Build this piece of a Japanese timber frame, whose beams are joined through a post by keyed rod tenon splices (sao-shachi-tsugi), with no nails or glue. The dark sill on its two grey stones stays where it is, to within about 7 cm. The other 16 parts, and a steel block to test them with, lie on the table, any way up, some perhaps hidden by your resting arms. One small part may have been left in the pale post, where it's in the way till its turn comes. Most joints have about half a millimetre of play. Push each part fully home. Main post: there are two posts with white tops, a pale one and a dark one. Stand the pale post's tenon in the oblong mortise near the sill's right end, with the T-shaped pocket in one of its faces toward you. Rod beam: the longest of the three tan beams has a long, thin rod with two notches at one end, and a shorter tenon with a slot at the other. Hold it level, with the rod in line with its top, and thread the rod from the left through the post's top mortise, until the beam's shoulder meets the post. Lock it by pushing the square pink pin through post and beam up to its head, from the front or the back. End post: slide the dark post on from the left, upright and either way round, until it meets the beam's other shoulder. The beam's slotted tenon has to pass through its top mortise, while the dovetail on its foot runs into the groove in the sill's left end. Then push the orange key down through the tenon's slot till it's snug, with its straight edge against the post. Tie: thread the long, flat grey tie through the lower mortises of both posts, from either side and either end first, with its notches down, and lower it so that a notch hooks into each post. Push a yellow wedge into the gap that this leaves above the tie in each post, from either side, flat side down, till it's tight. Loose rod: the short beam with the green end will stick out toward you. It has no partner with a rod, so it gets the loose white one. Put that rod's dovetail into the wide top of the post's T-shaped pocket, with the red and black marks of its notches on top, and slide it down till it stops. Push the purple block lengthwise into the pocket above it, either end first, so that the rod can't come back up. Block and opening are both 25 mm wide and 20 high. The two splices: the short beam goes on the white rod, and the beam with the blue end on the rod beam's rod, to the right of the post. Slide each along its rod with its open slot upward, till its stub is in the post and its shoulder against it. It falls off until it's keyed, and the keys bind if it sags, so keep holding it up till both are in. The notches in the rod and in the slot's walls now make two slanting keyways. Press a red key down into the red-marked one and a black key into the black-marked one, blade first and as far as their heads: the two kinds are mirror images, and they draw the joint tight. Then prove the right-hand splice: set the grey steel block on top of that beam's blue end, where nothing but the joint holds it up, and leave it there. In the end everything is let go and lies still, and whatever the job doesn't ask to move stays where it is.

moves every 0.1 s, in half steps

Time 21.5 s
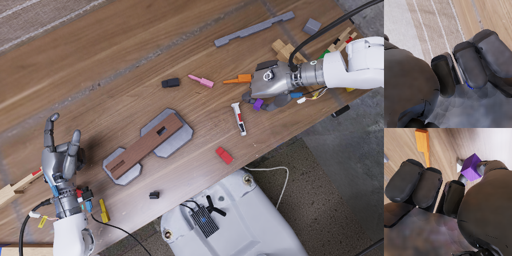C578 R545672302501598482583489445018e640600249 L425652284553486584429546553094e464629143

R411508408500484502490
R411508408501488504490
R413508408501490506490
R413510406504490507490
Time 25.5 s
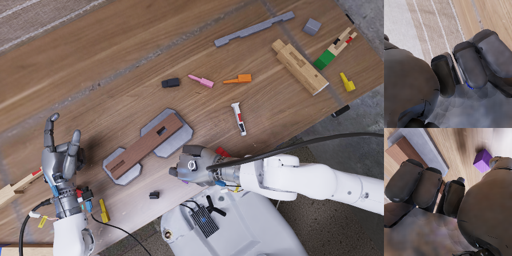C578 R498678257487599491584506446058e623629231 L425652284553486584429546553094e464629143

R528482596511530494525
R539496608512538491513
R543500609512540491500
R555500607512542491500
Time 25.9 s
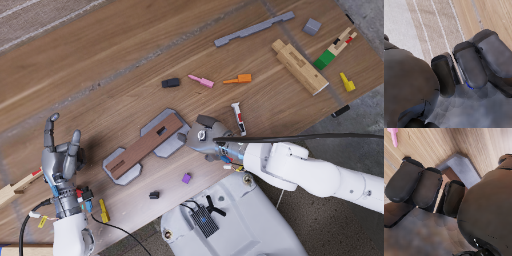C578 R506677279493600504567508427076e622629230 L425652284553486584429546553094e464629143

R563500605511544492500
R570498600509544492500
R575496597511544492500
R582494591511546494500
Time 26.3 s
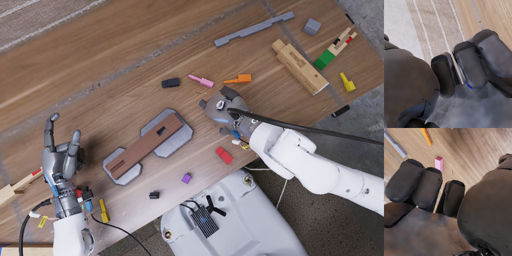C578 R520675299501599513542511410076e621631229 L425652284553486584429546553094e464629143

R587494582509548496500
R595494574510548498500
R598494569510548498500
R606494559510550498500
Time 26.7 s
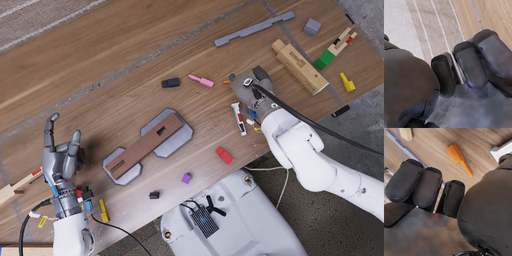C578 R539673314508598519510518402076e619632226 L425652284553486584429546553094e464629143

R611492552510550500500
R615494539513552501500
R620494534513552501500
R610500520511550504500
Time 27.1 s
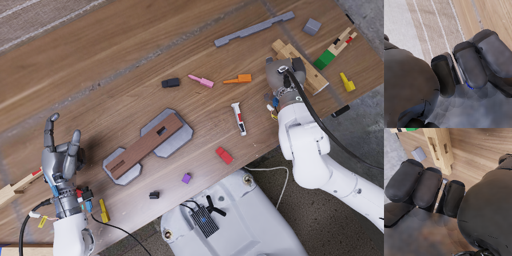C578 R561671322515596524474528407076e617635221 L425652284553486584429546553094e464629143

R607500514513548505500
R580512504509534504500e472520455
R559520500505524503500e470518453
R540520498502516502500
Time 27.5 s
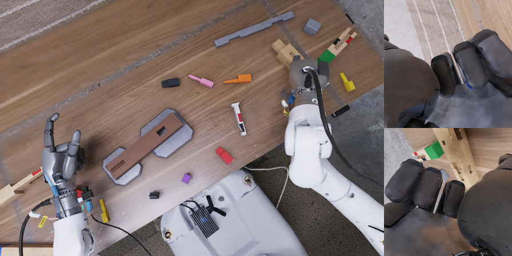C578 R575672323518595527454532417076e613638214 L425652284553486584429546553094e464629143

R533512501502512502500
R517506503502506502500
R509502502e487504486
Re487504488
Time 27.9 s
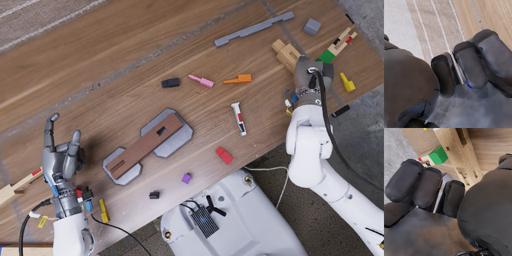C578 R578673323518595527450532419076e611638212 L425652284553486584429546553094e464629143

hold
R503498504
hold
hold
R517504515493512506500
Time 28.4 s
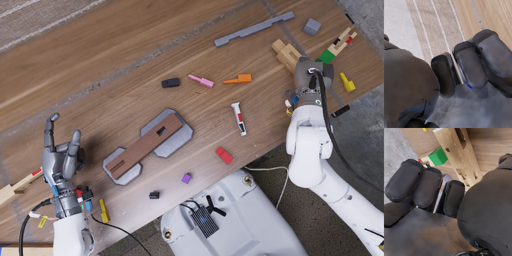C578 R578674323518595526449531420076e609638212 L425652284553486584429546553094e464629143

R532506528484524513500
R541504538483530518500e440500533
R541502540484532520500e429498533
R542510536482532520500
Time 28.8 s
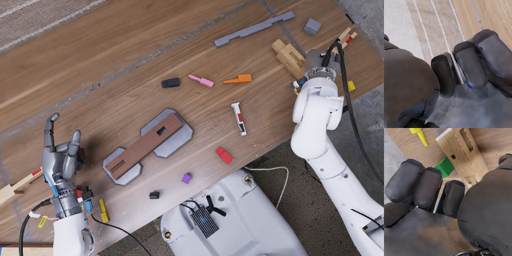C578 R585676329510599511432515429076e599638218 L425652284553486584429546553094e464629143

R545506540483532518500
R529528539486524513500e440484545
R508550537490516510500e435484532
R493564524493508508489
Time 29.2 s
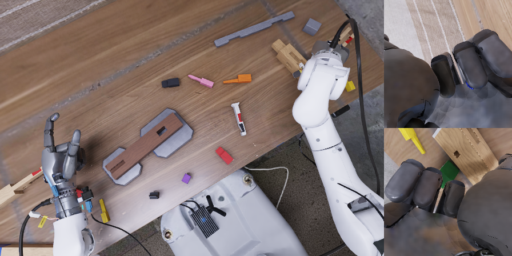C578 R589680336503600503422504438076e590635226 L425652284553486584429546553094e464629143

R492556520496504503489
R492536510
R493520504
R498506500500500500460e483500495
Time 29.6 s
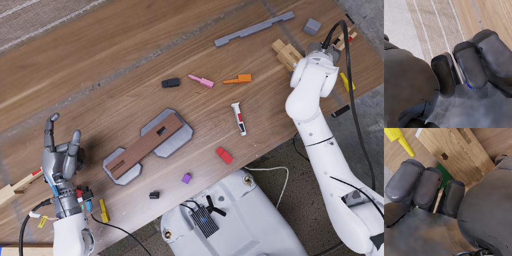C578 R589688339502600502421503439054e587634229 L425652284553486584429546553094e464629143

R498504500500500500460e484500493
R498502498500502502460
R498502498500500502463
R498502498500500502463
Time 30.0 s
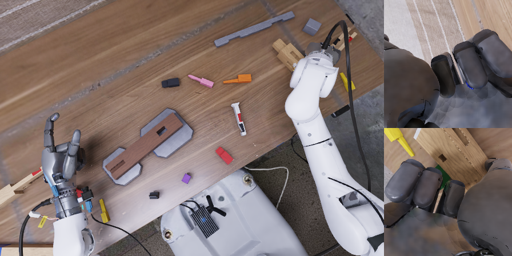C578 R589688339502600502421503439039e585634228 L425652284553486584429546553094e464629143

R498502498500500500463
R498478498
R498456498
R499440504
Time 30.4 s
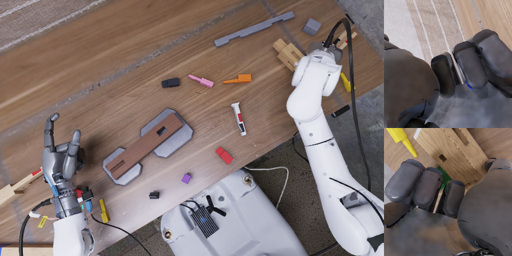C578 R588684338502600501420502439039e585634228 L425652284553486584429546553094e464629143

R500436508
R500458508e482496500
R499478506e481498496
R500496500
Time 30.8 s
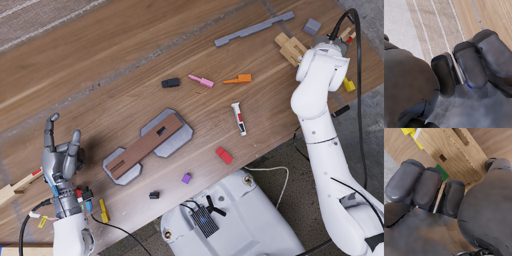C578 R588678338502600501421502439039e583633228 L425652284553486584429546553094e464629143

R505496503
R503496504
R503496504
R502496502
R502496502
hold
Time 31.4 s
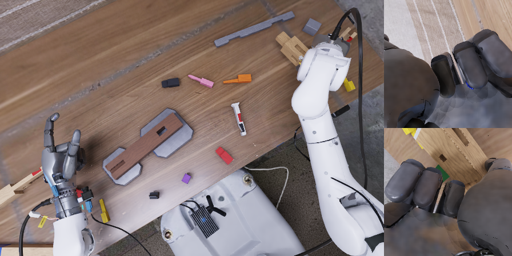C578 R588677339502600502421503439039e583633228 L425652284553486584429546553094e463628142

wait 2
R501470522509494492490 L519490494487508499500
R499444545517488484490 L537478490477516497500
R490416561524482479490 L548462484471522498500
R483408563526480476490e489494506 L552458483469522498500
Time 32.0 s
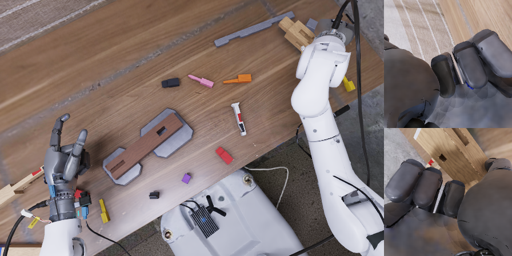C578 R589665348514598515427520434039e585633230 L432649282562498579437558551094e457623135

R475398565529478471490e487496507 L556458482465524499500
R468398560527478474490 L557456482465526499500
R462394555529478471490 L556450484465526501500
R457390550529476471490 L552446487467526501500
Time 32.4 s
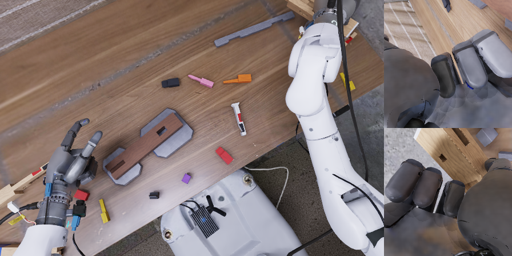C578 R584644360529588537444547431039e585632232 L444643278575515565447573544094e446612133

R445396542527476472490 L553446489467526499500
R444396536529476471490 L551448491467524499500
R436404528527476474490 L546452494471522500500
R437412521523478475490 L540456498477520499500
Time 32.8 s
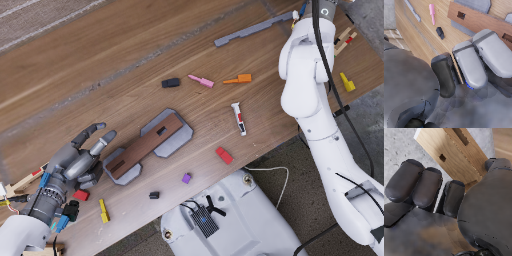C578 R574624367537573558467569435039e588631234 L455636275585526547456583534094e439602142

R433420514521478475490 L531468500484514499500
R433420510524478477490 L523476501486510501500
R427422503523478475490 L516484501492508500500
R422426498523478473490 L511488502496504499500e488472511
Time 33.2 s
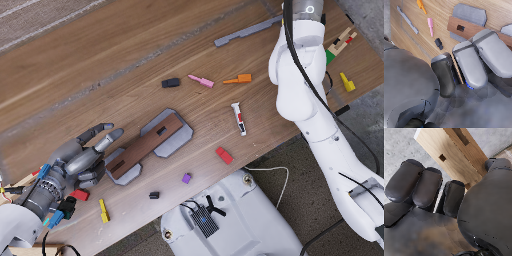C578 R561608369539555574489583445039e591631237 L459632274588529538459586529094e436597149

R408424491525474472490 L504496501e488476501
R401424486526472470490 L494502499
R395432475526472468490e528492519 L494500499
R391442468526472468490e529490521
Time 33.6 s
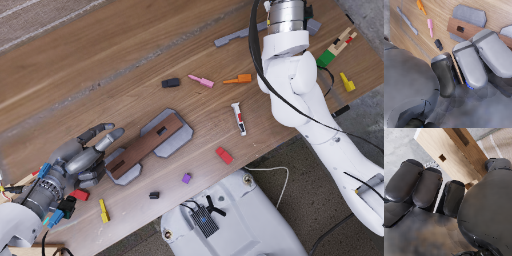C578 R543593366534532589517591461039e595630239 L459632274588530538458586529094e434594149

R383452459526470466490
R382462453524468466490
R384476445522468467490 Le493482495
R387482438524470466490 Le491480496
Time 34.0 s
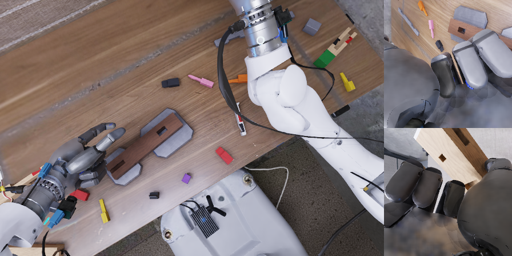C578 R521586357518509598545588484039e600628242 L460631274588529538459586529094e434593148

R390498431522470467490 L494502499
R393510428519470465490 L500500500
R400524423519470465490
R406534420517468466490
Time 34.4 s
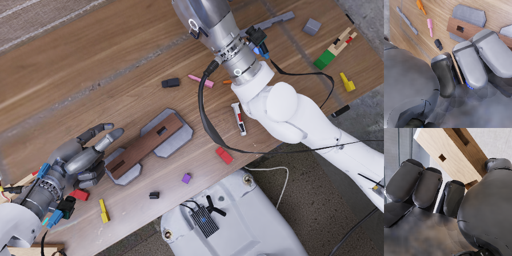C578 R500588342497492600566574508039e605626243 L459631274588530538458586528094e433592148

R413550418515470466490
R421556416515470466490 Le493484497
R429568413513470467490e531484512 Le493484497
R437574413513472467490e532482514 L496502501
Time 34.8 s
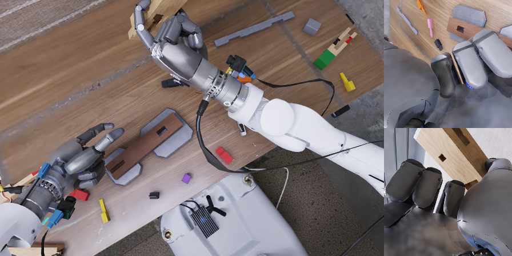C578 R485599326474484595578554530039e611624245 L459631274587530538458586528094e433591148

R445580413511472467490
R453584414510472467490
R468590417510474467490
R474594416508474468490
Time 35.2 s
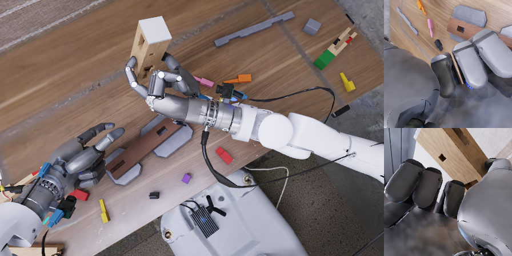C578 R477616310453485587581532549039e617621247 L459631275588530538458586529094e433590148

R485598417506474468490
R493600420506476468490e527476513
R505600425504478471490e528474515
R507598425504478473490 Le495488497
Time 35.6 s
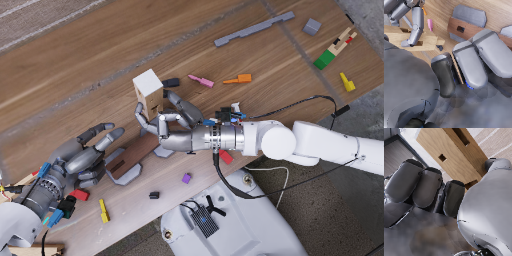C578 R476633297439493579577514562039e622617248 L459631275588530538458586529094e433590148

R507578445502484481490 Le495486497
R505558466499490488490
R505538483501494494490
R504528489499496496490e500490510
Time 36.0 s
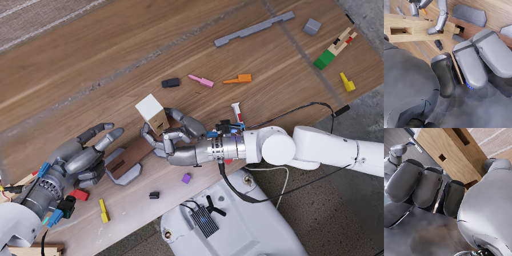C578 R478646288431499573572504569039e624617248 L459632275588530538458586528094e432589148

R503514493e500490510
R500504498
hold
hold
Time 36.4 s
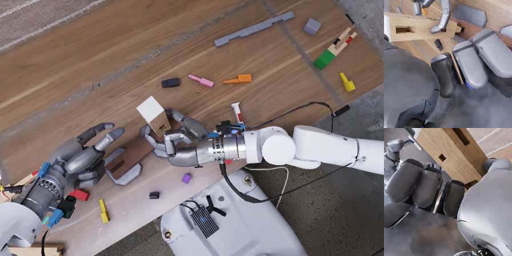C578 R478648288431500572572504569039e624615249 L459632275588530538458586528094e432589148

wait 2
R498502498500504500490
R498506498500506502490
R497510495
R499514494
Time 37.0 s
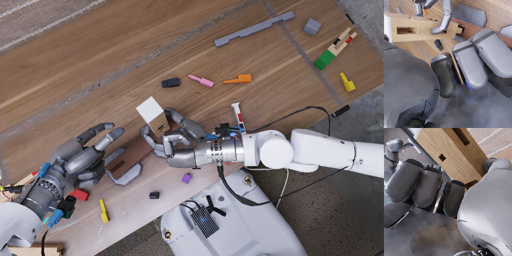C578 R477649288433499574574504567039e623616249 L459632275588530538458586528094e432588148

R502514500e496490511
R500508500e497488515
R500508500
R500508500
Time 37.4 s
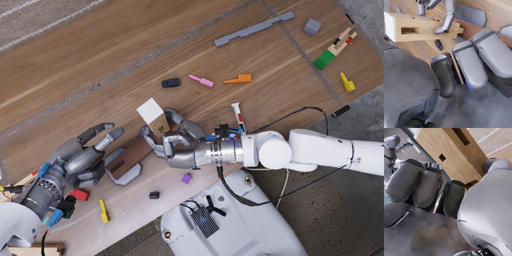C578 R477650288433499574574505567039e623615250 L459632275588530538458586528094e432588148

R502508502
R502508500
R502506498500500498490
R502508498e499488513
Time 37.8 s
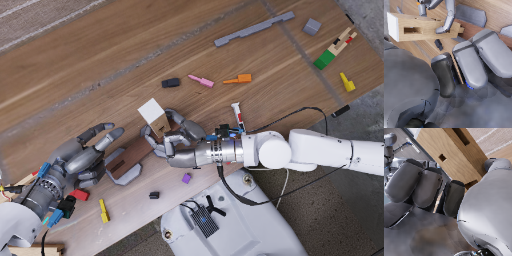C578 R478651288433499574574504567039e623615250 L459632275588530538458586528094e432588148

R502512498e497488513
R502516498
R502518500
R502520500
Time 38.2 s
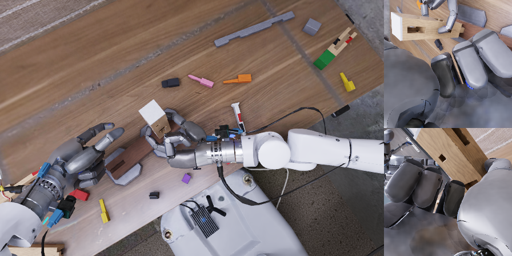C578 R478653288433499574574504567039e622614252 L459632275588530538458586528094e432588148

R502520500
R502518500
R502518502e495494507
R502518502e494494509
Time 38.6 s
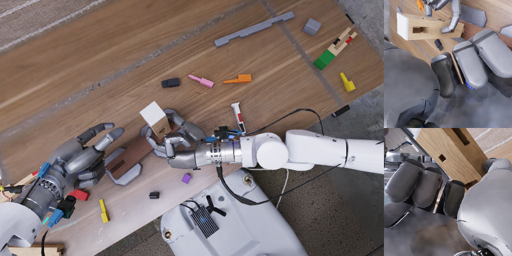C578 R478656288433499574574504567039e621615252 L459632275588530538458586528094e432588148

R502518498
R502514500
R502516500
R502514500
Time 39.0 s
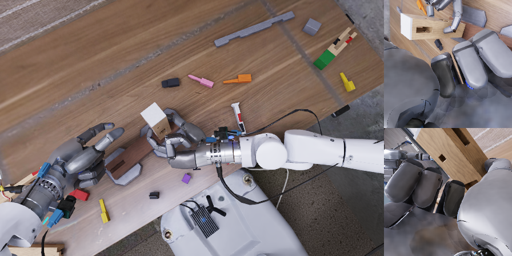C578 R478658288433499574574504567039e620614253 L459632275588530538458586528094e432588148

R502514500e496492509
R502512502e496490511
R502514498
R504514499
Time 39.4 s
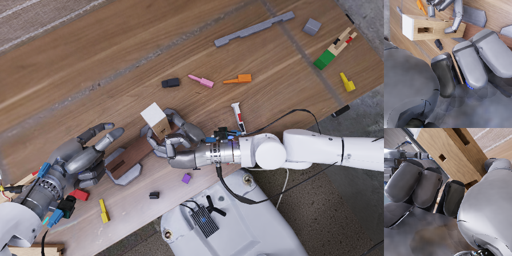C578 R478658288433499574574504567039e619613254 L459632275588530538458586528094e432588148

R504514499
R502516500
R502518500
R500500500500500500490
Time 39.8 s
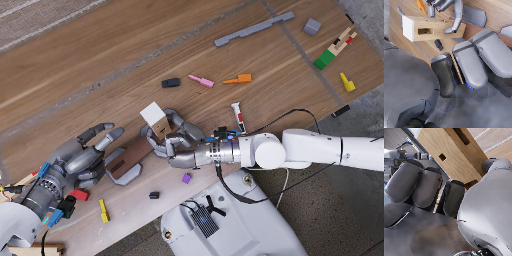C578 R477659288433498574574505567039e619614254 L459632275588530538458586528094e432588148

R500500500
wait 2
R504506497502500500490
R505508495
R503510495
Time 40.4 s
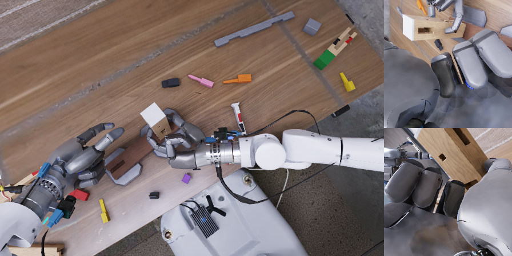C578 R478659288433497574574504567039e619614254 L459632275588530538458586528094e432588148

R504512497
R504512497
R505512497502500498490e498490511
R504514497e496488511
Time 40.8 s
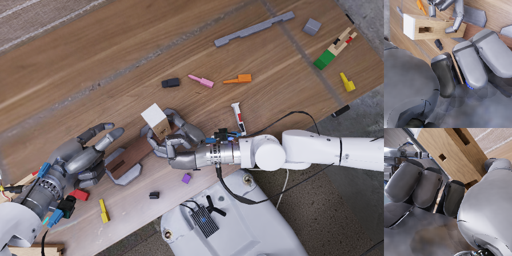C578 R478659288433496574574504567039e618613254 L459632275588530538458586528094e432588148

R503518495
R504520497
R504522499
R506522499
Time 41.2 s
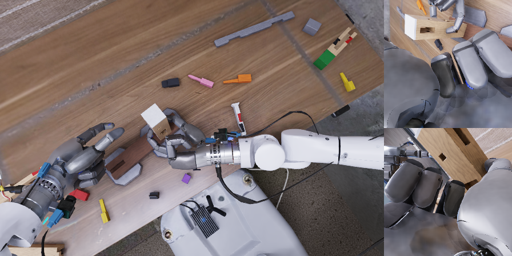C578 R478660288433496574574504568039e617613255 L459632275588530538458586528094e432588148

R506522499
R508524498497502495490e498492509
R507526496497502495490e498490509
R507526494499500494490
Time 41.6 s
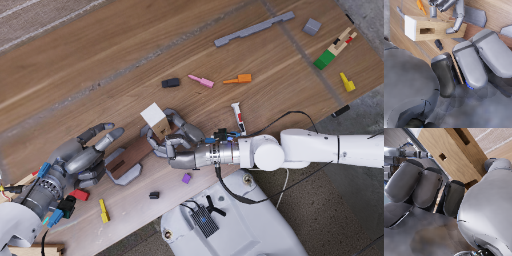C578 R477660288433496574574504567039e617612256 L459632275588530538458586528094e432588148

R509526494
R500500500500500500490
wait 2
R502504500
R502504500500500500527
R502504500500500500527
